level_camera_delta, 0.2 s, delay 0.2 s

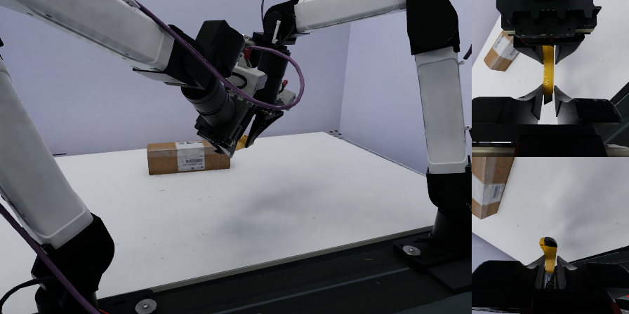R 18 202 677, -23 97 12, 83 26 -50, 24. L -17 199 622, 29 58 76, 81 27 -52, 23. Camera 355, 0 34 94, 100 0 0

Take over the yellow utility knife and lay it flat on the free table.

R501500502502500499531 L502497501502500498477
